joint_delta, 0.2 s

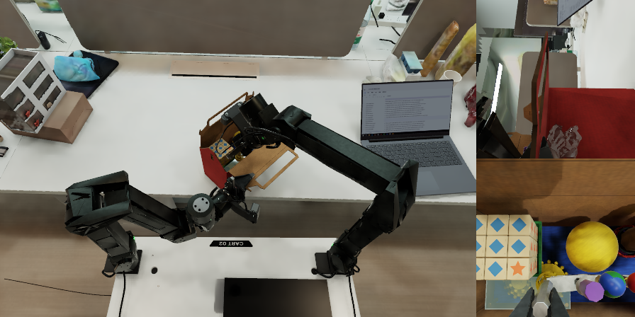R joints 46 91 82 -47 2 0, 293 -13 195, 40 38 -84, 70 -71 1, 12. L joints -72 93 21 73 -28 91, 199 -42 166, 72 -70 1, 0 -2 -100, 2. Camera -177 4 869, 53 -1 -85, 0 -100 2

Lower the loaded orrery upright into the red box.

R498500454554500501488 L500500500500500500498
